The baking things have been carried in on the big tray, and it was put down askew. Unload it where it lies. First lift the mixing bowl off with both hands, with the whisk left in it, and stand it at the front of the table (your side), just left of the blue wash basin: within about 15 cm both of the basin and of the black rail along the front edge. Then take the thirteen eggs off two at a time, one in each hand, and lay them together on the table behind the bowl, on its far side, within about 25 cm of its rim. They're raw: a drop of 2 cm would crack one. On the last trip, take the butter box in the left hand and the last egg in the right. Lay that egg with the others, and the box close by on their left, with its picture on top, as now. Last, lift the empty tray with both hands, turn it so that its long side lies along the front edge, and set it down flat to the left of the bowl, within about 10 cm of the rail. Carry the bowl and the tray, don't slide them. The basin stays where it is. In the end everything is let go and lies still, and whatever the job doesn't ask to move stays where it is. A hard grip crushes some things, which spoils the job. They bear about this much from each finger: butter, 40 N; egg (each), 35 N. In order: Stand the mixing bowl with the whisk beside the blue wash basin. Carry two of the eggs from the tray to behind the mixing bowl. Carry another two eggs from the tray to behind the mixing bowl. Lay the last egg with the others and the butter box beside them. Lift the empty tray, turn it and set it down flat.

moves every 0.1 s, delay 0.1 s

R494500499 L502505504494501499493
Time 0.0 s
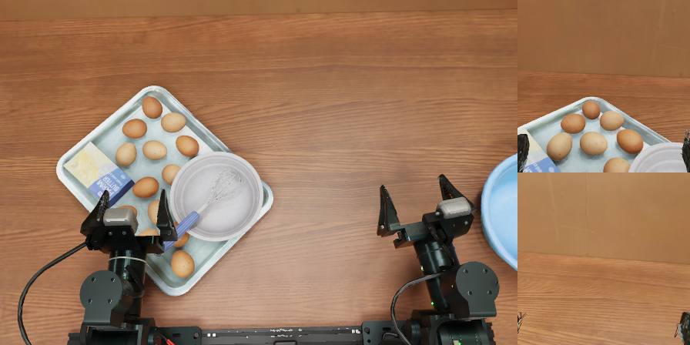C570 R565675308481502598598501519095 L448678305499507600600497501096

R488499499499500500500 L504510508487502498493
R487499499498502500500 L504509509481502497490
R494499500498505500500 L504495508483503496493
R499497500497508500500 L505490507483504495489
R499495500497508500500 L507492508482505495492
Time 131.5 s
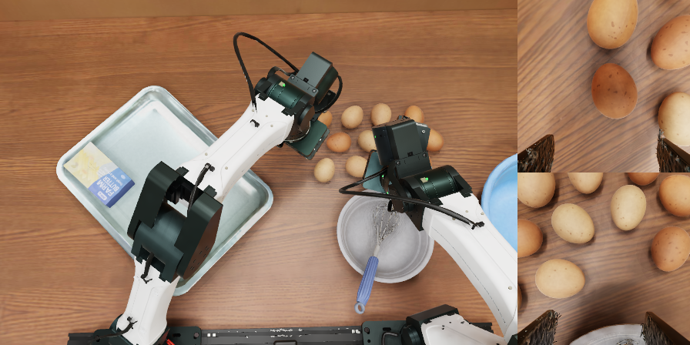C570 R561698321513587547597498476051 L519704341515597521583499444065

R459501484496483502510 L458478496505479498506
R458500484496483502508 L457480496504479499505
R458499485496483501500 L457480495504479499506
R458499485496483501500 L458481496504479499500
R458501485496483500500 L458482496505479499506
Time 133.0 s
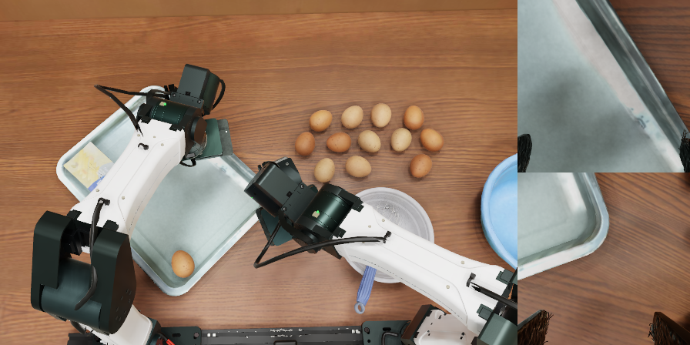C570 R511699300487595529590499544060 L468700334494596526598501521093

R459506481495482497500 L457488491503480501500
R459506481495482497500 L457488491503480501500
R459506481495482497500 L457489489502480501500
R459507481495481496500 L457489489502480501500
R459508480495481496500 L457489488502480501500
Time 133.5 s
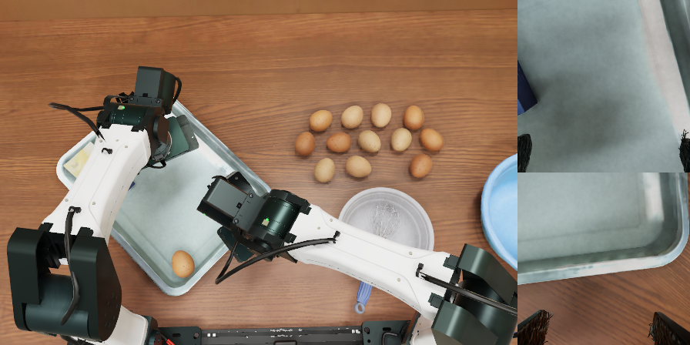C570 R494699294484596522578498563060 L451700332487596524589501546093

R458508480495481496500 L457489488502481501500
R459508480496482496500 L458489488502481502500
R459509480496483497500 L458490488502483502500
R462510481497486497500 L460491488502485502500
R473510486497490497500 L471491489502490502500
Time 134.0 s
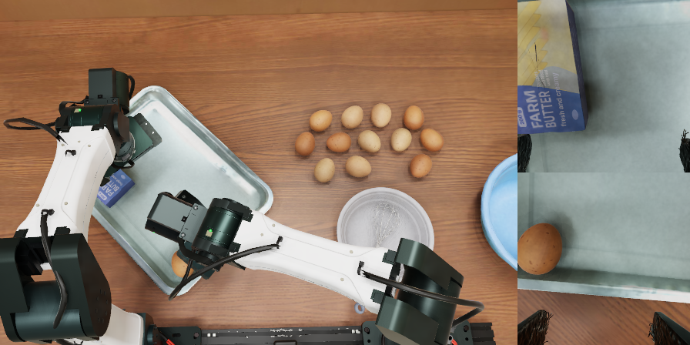C570 R477700287485598514562498579060 L434699330481596520574501567093

R477511488497493498500 L476492490501494502500
R479512490498495498500 L479493492502496502500
R479513490498495498500 L478493493502497501500
R483513489498496497500 L481493494502498501500
R489512492498497498500 L488492497
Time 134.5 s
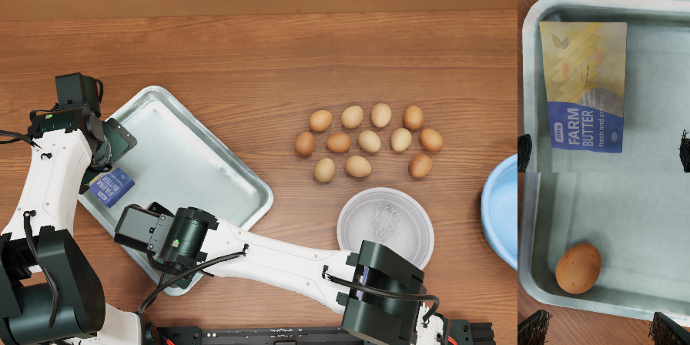C570 R468701283485598512556499583060 L423700327479596517566502575093

R492513494498498498500 L493495499
R493515496 L495498499502502501500
R493517496 L495500498
R494518495 L496502497
R493517495 L496503498
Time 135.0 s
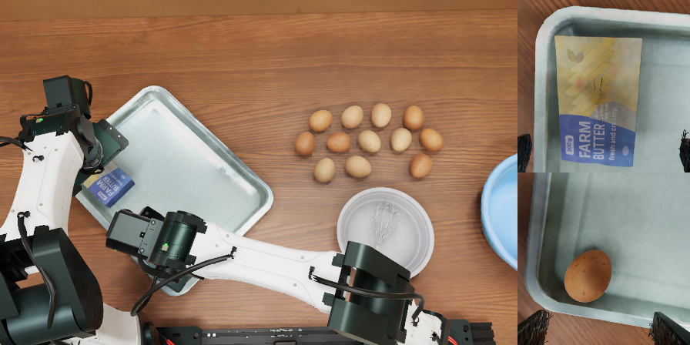C570 R466703282486598511554498584060 L420701327477596518565501576093

R492517495 L496504498
R493515496 L498502498
R494513497 L500501498
R495511497 L501501498
R495510498 L501500498
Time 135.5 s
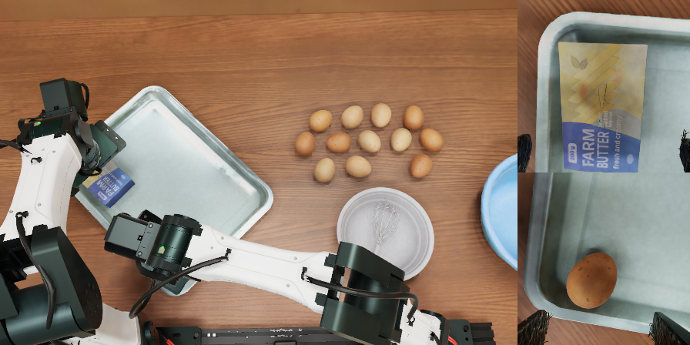C570 R465705281486598511554498584060 L418702327477595519565501576093

R495510497 L501500498
R495510497
R497508497
R498504498
hold
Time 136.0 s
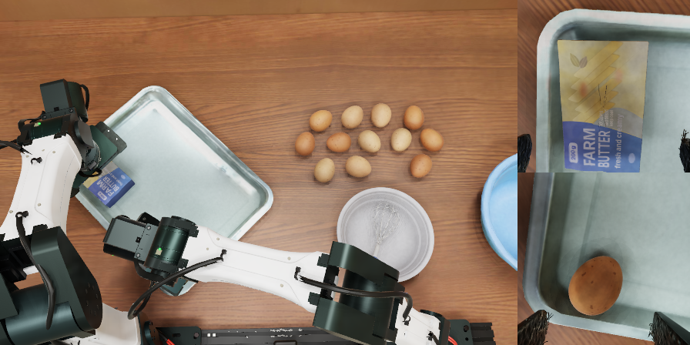C570 R464708280487599510553498585060 L418702326478596518566501575093

hold
hold
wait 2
R500509499500501500500 L497508499
R500517499500503499500 L495517499
R503525498500505498500 L495523499499501500500
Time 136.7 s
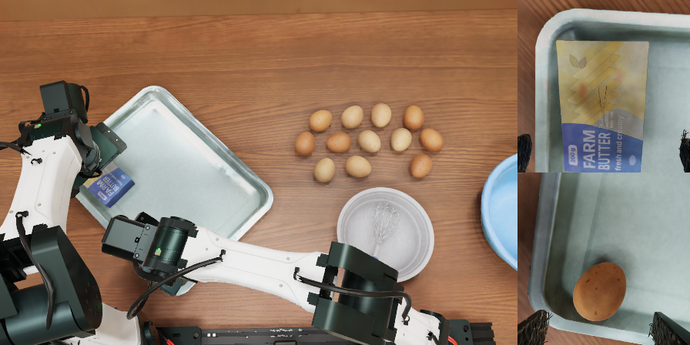C570 R462708281484598510554500584060 L418704326478596519566500575093

R508529498499505496500 L497524500
R511528499499505495500 L498524501497502499500
R512521499499504495500 L499519499497501499500
R511518499499503496500 L500516499
R510517500500502496500 L500514501
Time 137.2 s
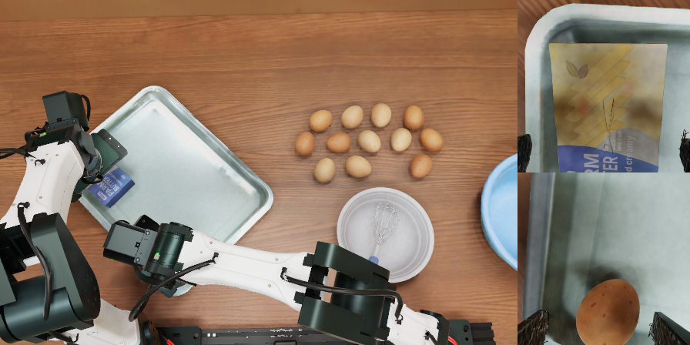C570 R460714280484598510558501581060 L416710326478595520567500574093

R510518500500501496500 L500516501
R511518499500500495500 L500516500
R511518500500500495500 L499515500
R510517500500500496500 L499514501
R510516500500500496500 L499513501
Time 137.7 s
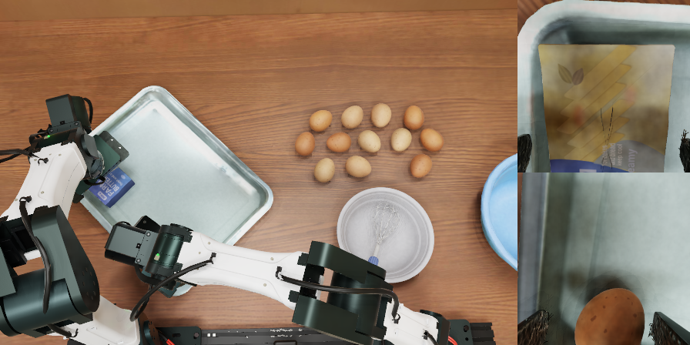C570 R460717280483598510559501581060 L416714327478595520567500574093

R512514499500500496500 L500511500
R512512499500500496500 L500509499
R512511499500500496495 L500507499499500500495
R511509500500500496495 L501507499499500500495
R511509500500500496494 L501506499499500500494
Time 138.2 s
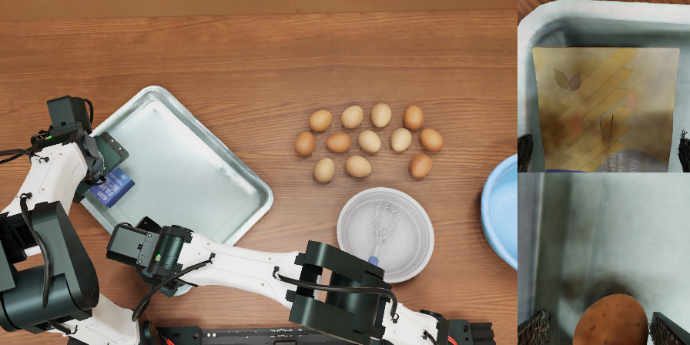C570 R460719280484598510559501581058 L416715327478595520567500574090

R509506500500500497494 L500505500499500500494
R506504501500500497494 L500505500499500500494
R504501502501500498494 L500504500499500500494
R502500502501500499494 L500502500500500500494
R502500502501500499494 L500500500500500500494
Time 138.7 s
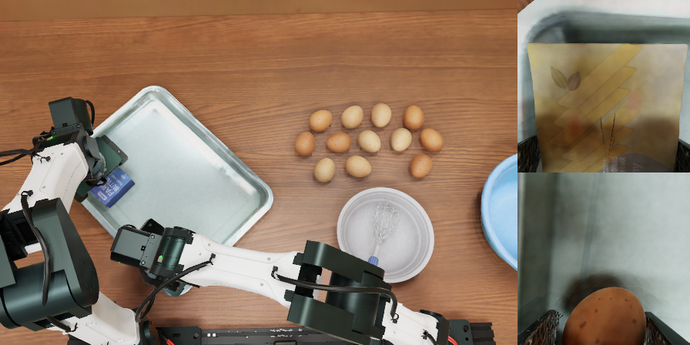C570 R462721280486599510559500581047 L416717327478596519567501574079

R502500501500500499494 L500500500500500500494
R501500501500500499495 L501500500500500500494
R500500501500500500495 L500500500500500500494
R499500501500500500507 L500500500500500500494
L500500500500500500495
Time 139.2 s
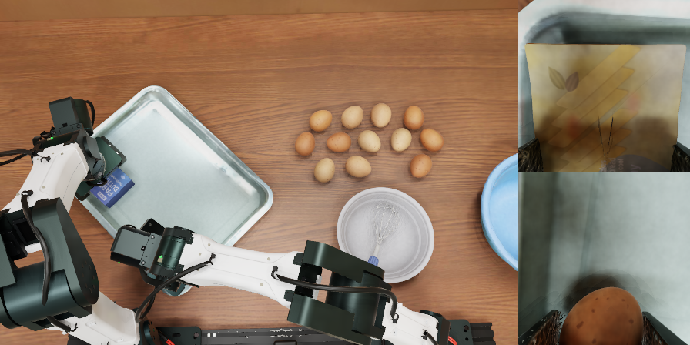C570 R462721280486598510559500581045 L416717327478596519567501574072

L500500500500500500495
L500500500500500500507
hold
hold
hold
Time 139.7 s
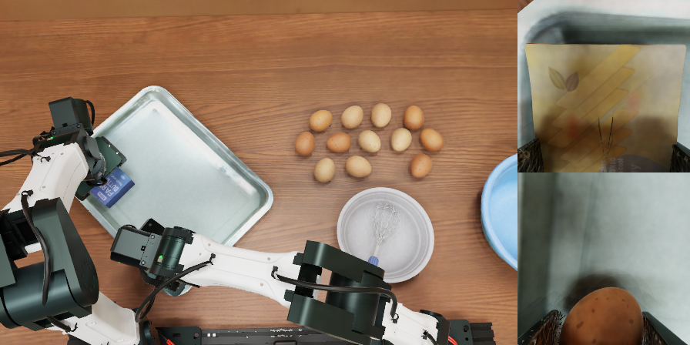C570 R462721280486599510559500581045 L416717327478596519567501574072

R493492502501500503500 L498491507503500501500
R487484504502500506500 L496482514506500502500
R482467506503500509500 L496465519509501503500
R478451507503501511500 L496448524511501503500
R491443510502502509500 L507438525510504503500
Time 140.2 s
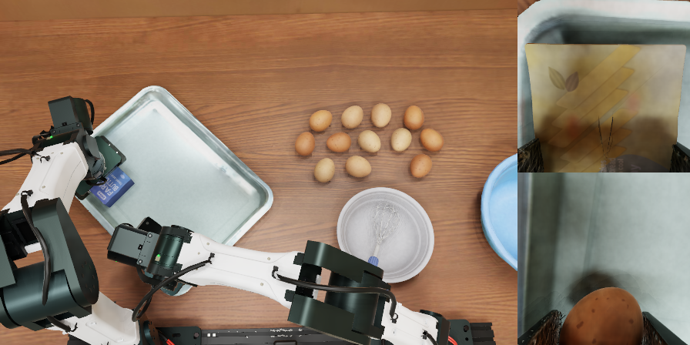C570 R460718281485598511559500581045 L416715328478596519567501574072

R505439513502504507500 L520433526509507502500
R519443516501506506500 L527443522508509502500
R523444521502508507500 L529454519507509502500
R529453520502509506500 L527463514505508501500
R536466516501509502500 L527467513504508501500
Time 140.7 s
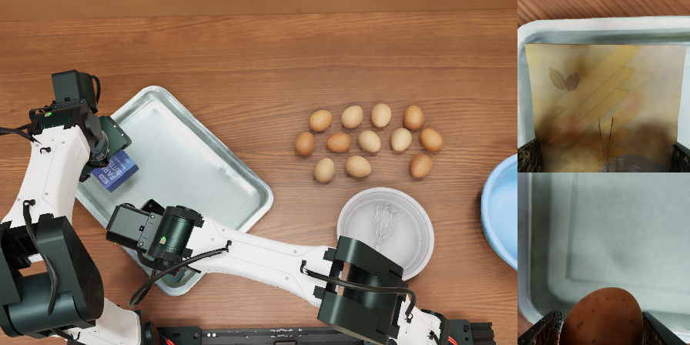C570 R466704285485598512563500578045 L423702332480596521574501568072

R542477513499509500500 L528469514505508501500
R543482513499510500500 L529472513504509501500
R543483514500511501500 L530475513504509500500
R542482514500511502500 L531477514504509500500
R542484515501511503500 L533480515504509500500
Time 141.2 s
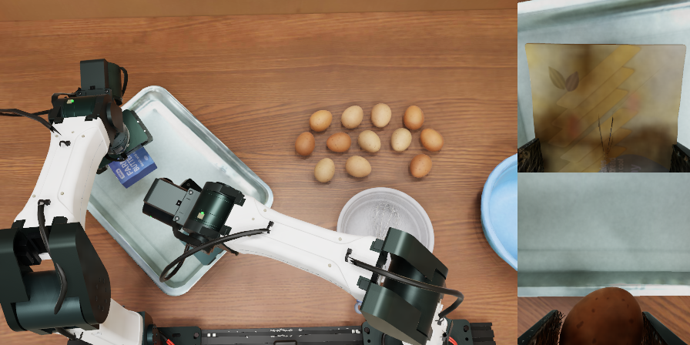C570 R482700291492599512571498570045 L434698334483596521581502558072

R542485517501511504500 L534483516503510500500
R541487518502511504500 L535485517503510500500
R539488519502511505500 L535487518503510500500
R538490518502510505500 L535488518503510500500
R538491517503510505500 L535488519503510500500
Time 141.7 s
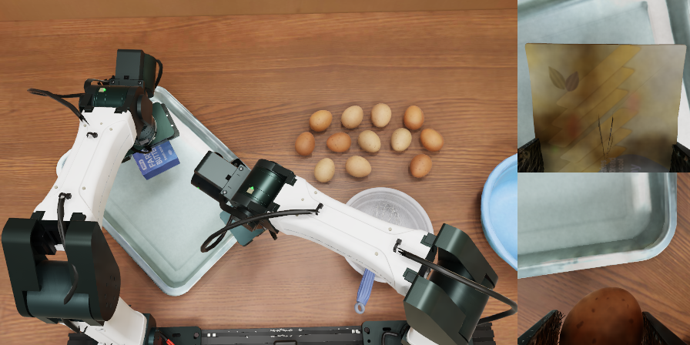C570 R500699299495599512581497558045 L447696338486596523589502546072

R538491517503509505500 L535489518503510500500
R538491516503509504500 L536489518503510500500
R538491517502508504500 L536489518503511499500
R537492517503508504500 L537488518503511499500
R537493517503508504500 L537488517503511499500
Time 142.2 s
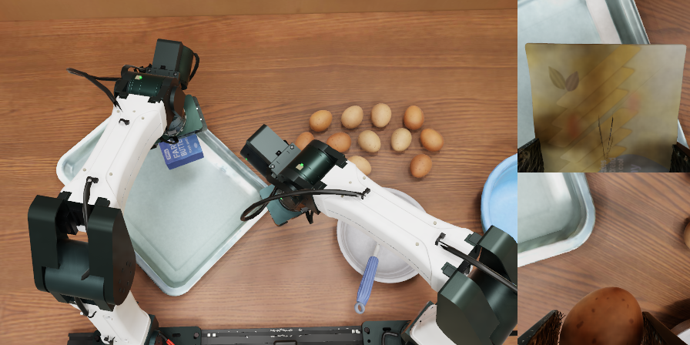C570 R516699306497599513589497545045 L460697343489596524594502535072

R537493516503507504500 L538489517503511499500
R537494516503507504500 L538489516503512499500
R536494516503507505500 L538489516503512499500
R536494515503507505500 L539489516503512499500
R536494515503507504500 L539489516503512499500
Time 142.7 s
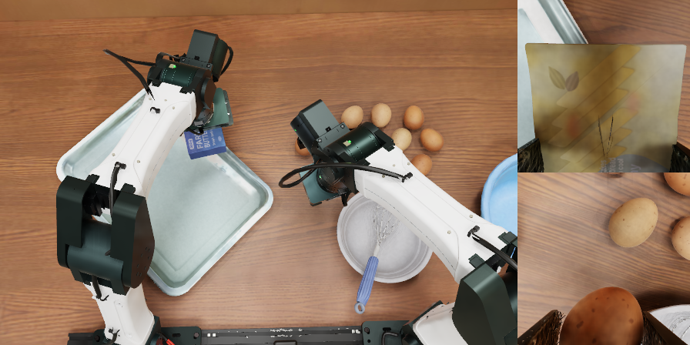C570 R533699314499599514595496531045 L473697348492596526598502521072

R535494515503507504500 L539489516503512498500
R534494515503506504500 L539489516503512498500
R534495515503506504500 L540490515503512498500
R534496515503506504500 L540490514502512499500
R534497516503507504500 L540491514502512499500
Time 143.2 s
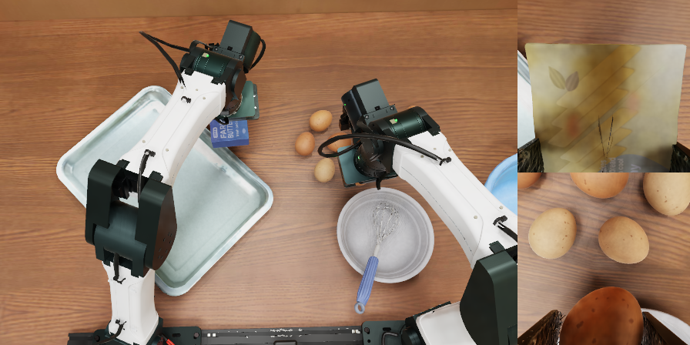C570 R550700321501599514598496518045 L486698353496596527600502507072

R534499517503507504500 L540492515503512498500
R533503518503506504500 L540495514503512498500
R532505520503505503500 L539497513502512498500
R528511519503504503500 L538504512502511498500
R525515519504503503500 L536510511502510498500
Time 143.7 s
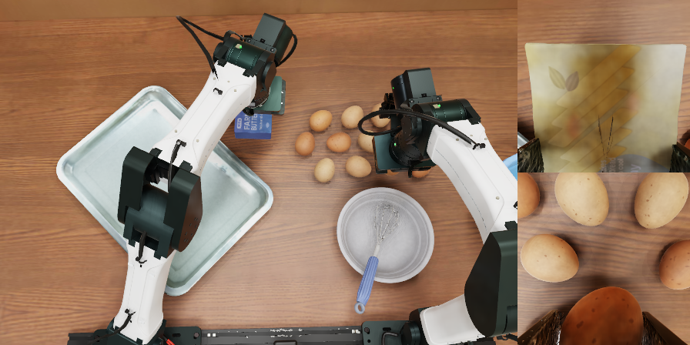C570 R567703327503599513600496505045 L499701358500596527600502494072

R514521514504501503500 L527517507502508498500
R505525506503500503500 L519519506503506498500
R498526497500499503500 L512515503503504498500
R497523495499499503500 L507517497
R497519497501499503500 L507515497
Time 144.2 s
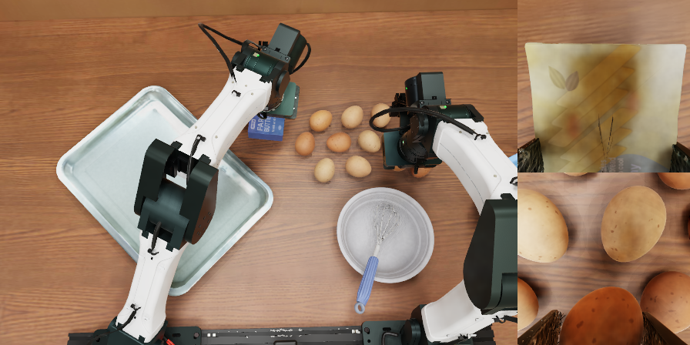C570 R572713332503599516600496502045 L506710361503596529599501487072

R497515497501499503500 L507512497
R497513496501499503500 L507509498
R497510497501499503500 L507508498
R496508497501499503500 L505507499
R495507497501499503500 L504506500
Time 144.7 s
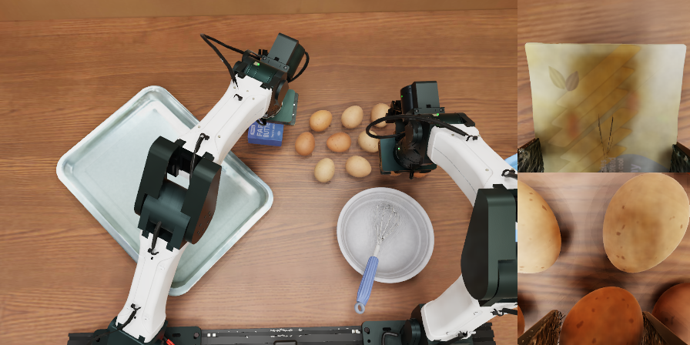C570 R572719332503599516600497502045 L506715361503596529599501487072

R494507498501498503500 L502506501500501499500
R493507498501498503500 L501506501
R493504498501498503500 L502503501
R494502497501498503500 L503501500
R494501498501499503500 L503500501
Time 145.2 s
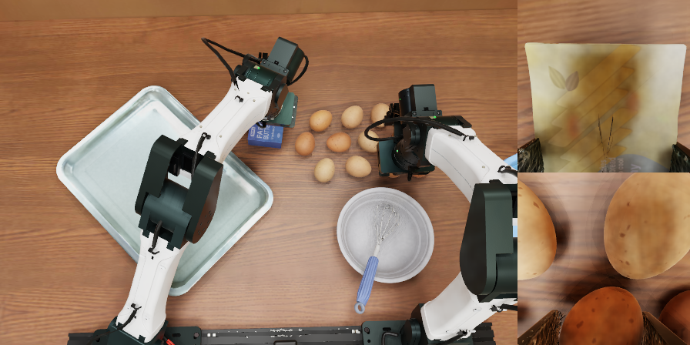C570 R572721332503599516600497502045 L506717361503596529599501487072

R494500498501499503500 L503500501
R495500498501499503500 L503500501
R495500498501499503500 L503500501
R495500498501499503500 L503500500
R495500497501499503500 L502500500
R496500497
R496500497
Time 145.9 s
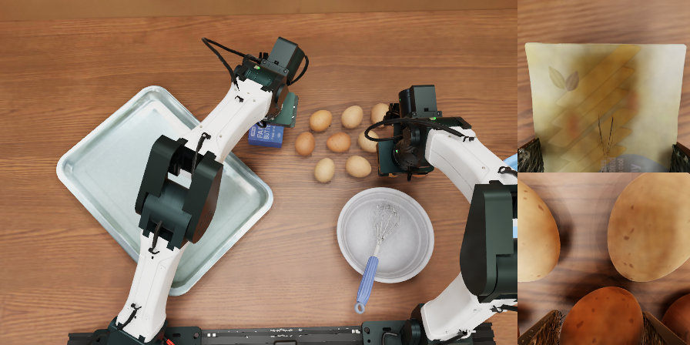C570 R572721332502599517600498503045 L506717361503596529599501486072

R497500497
R499500498
hold
hold
hold
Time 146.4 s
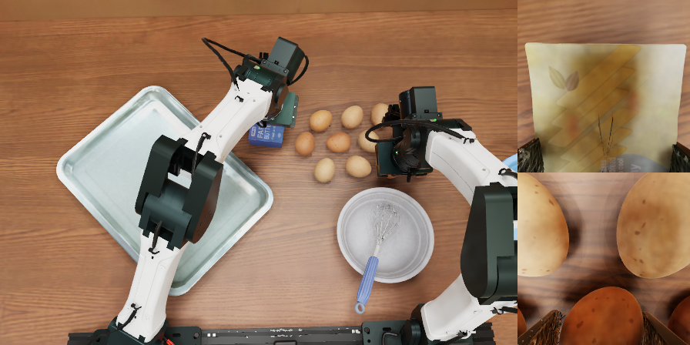C570 R571721332500599517600500503045 L506717361504596529599501486072

R501500499500500499514 L500500500500499500514
R501500500500500499511 L500500500500499500511
R501498502500500499505 L500500500500499500505
R501496504
R501496505
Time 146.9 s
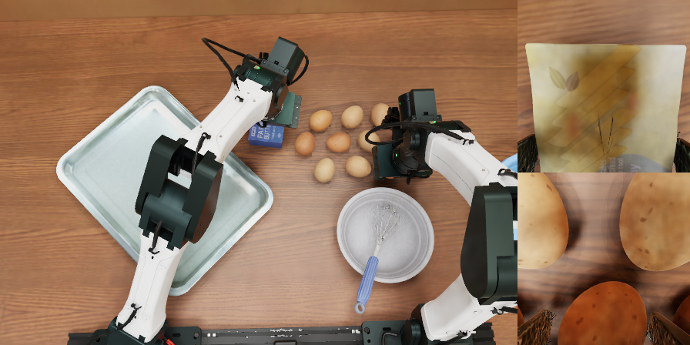C570 R570722330499599516600500504056 L506717361504596529599501486083

R501496505
R501488513505500499500 L503490506503499499500
R500479521509500499500 L506481512505499497500
R500464524511500500500 L509463517508500496500
R500450523511501500500 L511447521509500495500
R491443513508504501500 L499442511505502497500
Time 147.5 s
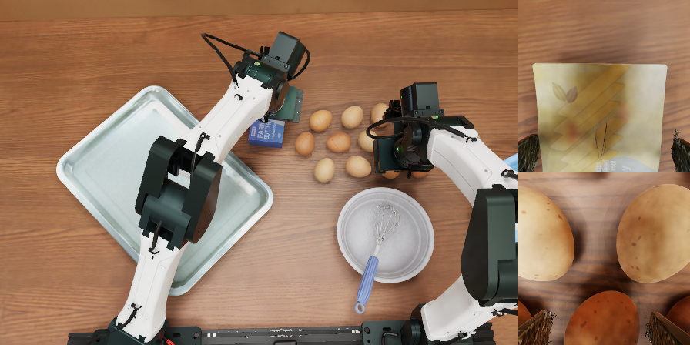C570 R570717334499598520600500504056 L507713364505594532599499486083

R484445502504507502500 L487442503502503499500
R477461493501510503500 L475455495499506500500
R476474492501512504500 L465458496500507500500
R476484489500514504500 L459462495500508500495
R477488487499514503500 L458467490499509500495
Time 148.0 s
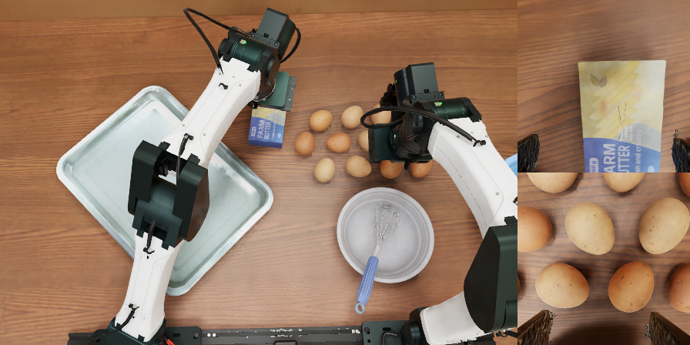C570 R563702331497598520600503499056 L501701363505596528598500482082

R476490487499514503495 L458477485498510500494
R477492486499515502495 L459485483496511501494
R477494485499515502500 L458487484497512500494
R477495484498516502500 L458486486498512500494
R477497483499516502500 L458484488499512499494
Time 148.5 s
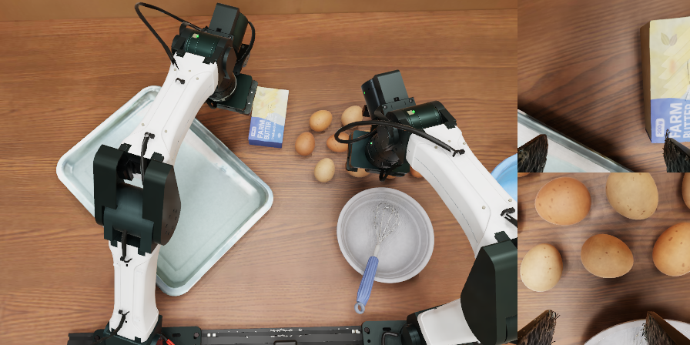C570 R551700325496599516599506488052 L483700359505598520596500474072

R476499483499517502500 L458484490500513499494
R476500483499517502495 L458485490500513499494
R477502482499517501495 L458487489500513499494
R478504482499517501494 L459487489500513499494
R478504483499517501494 L459487488500513499494
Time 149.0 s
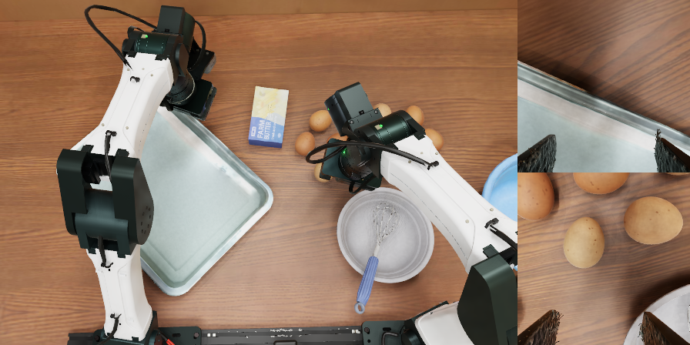C570 R539699319494599514596510475047 L465701356507599515593499463061

R478503484499517501495 L460487489500514499494
R478503485500517501500 L460488489500514499494
R477504486500517501500 L460488490501514500494
R477505487500517501500 L460489490501514500494
R476506488501517502500 L460491489500513500494
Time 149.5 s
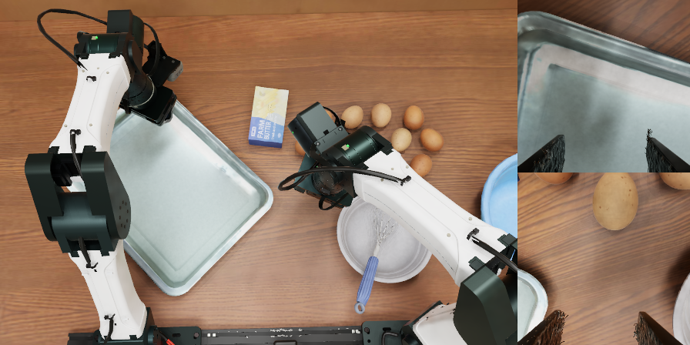C570 R527700312493599514592512462042 L447702353509599510588497453050

R475506490501517502500 L459492489499513500494
R475508490501517501500 L459493491500513500494
R475508491500517501500 L459494495500514500500
R473506493501517501500 L459497496500514500500
R471503495502518502500 L459500496500514500500
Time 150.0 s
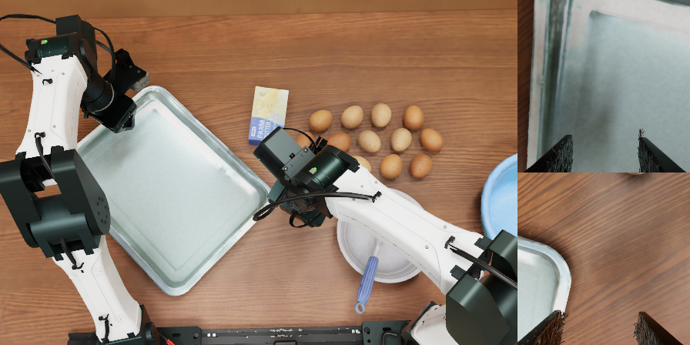C570 R516702305492599513585513449042 L430701349508599506582496442042

R467503494503518503500 L459502495499513500500
R467504494504518503500 L460501496500512500500
R476504497503515502500 L471499498500509500500
R479504499503513501500 L475500498501507500500
R480504500503511501500 L478500498501506501500
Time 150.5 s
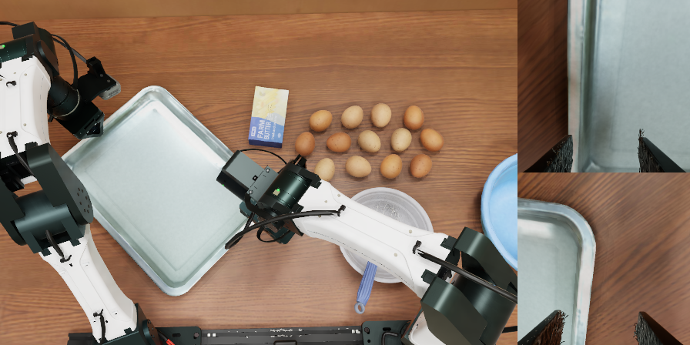C570 R504703300492599515577516438042 L415704347509600502575495434042

R479505499503509501500 L478501498501505501500
R482505500503508501500 L478500499501504501500
R488503503503507500500 L484499500501503501500
R491505505503506500500 L488500500
R493507506503505500500 L490502500
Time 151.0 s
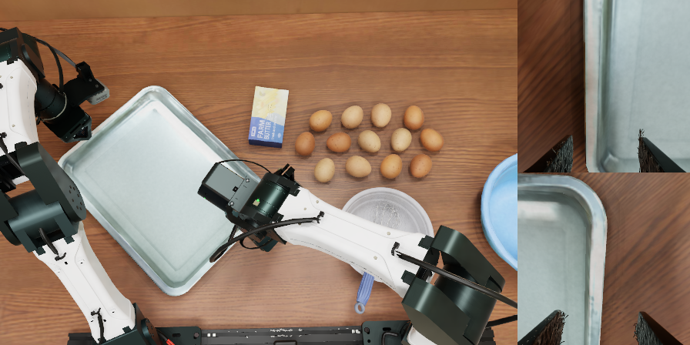C570 R498705297492598516573517434042 L409706346509600502572495431042

R493509505503504500500 L491504499
R494510504503503499500 L490506499
R495511503502503498500 L491507498
R496512503502503498500 L492510496
R497509503502503499500 L493509495
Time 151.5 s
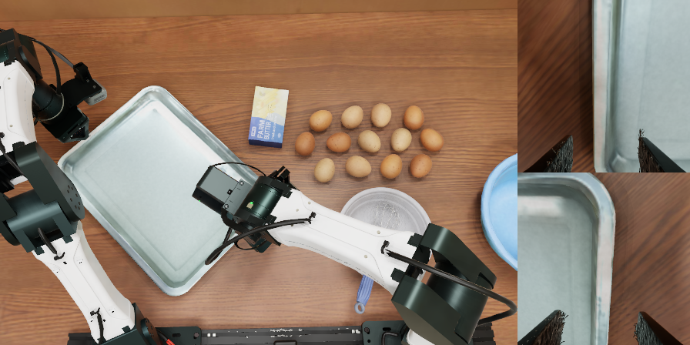C570 R496707297491598516572518433042 L407707347509600504572496430042

R498506503503503499500 L495507495
R500505503502503498500 L496505495
R501505503502503498500 L496504496
R501505504502502498500 L496504496
R501505504502502498500 L496503496
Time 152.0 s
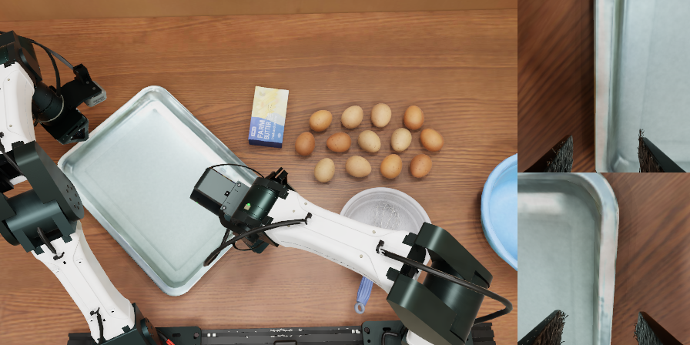C570 R495708297491598517571518432042 L407708346509600503572496430042

R501504503 L496503496
R500502502 L498502497
L499501498
hold
hold
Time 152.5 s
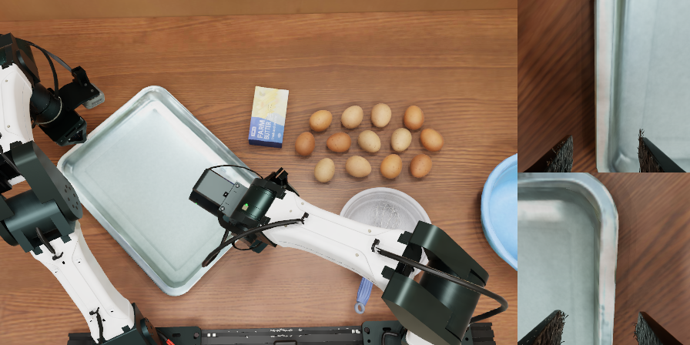C570 R495709298493598519571518431042 L406709345509600502571496430042

hold
R502508503500501500500 L505508500499501499500
R504516506 L509515500
R507523504 L508521501
R511525501497501497500 L508520502
R511522501497501497500 L506516502
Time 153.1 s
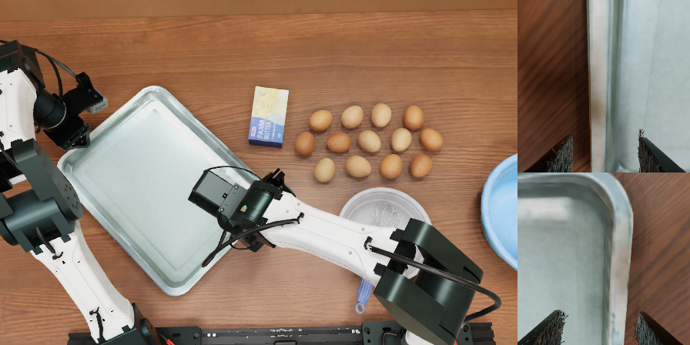C570 R493713300491597520570521432042 L406714345509600501571494430042

R509516502498501498500 L506510502
R509514501 L505507503
R508514500 L504507504
R508515500498500498500 L503508504
R509513500498500498500 L504506503
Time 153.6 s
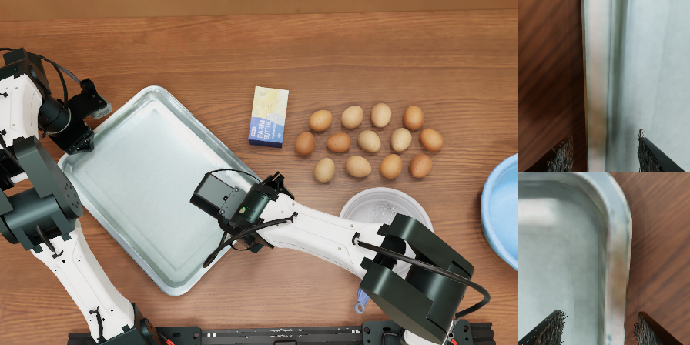C570 R493717300491597520570521431042 L406719344509600501571494430042

R508512499498500498500 L503506503
R506511498 L501506503501500501500
R506510498 L502505503
R507509498 L503503502
R508507498 L503500503
